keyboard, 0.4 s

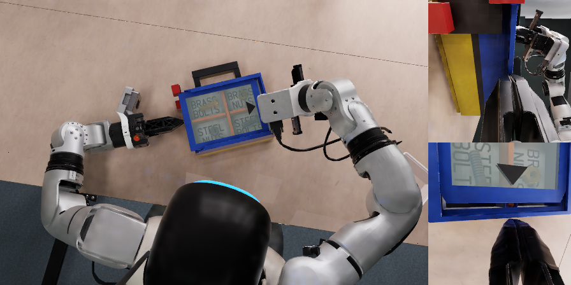R 116 848 238, -48 86 19, -21 -32 92, 0. L -71 855 198, 98 2 21, 2 -100 2, 0. Camera 920, 0 98 18, 100 0 0

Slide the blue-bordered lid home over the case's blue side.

L> d8 w2
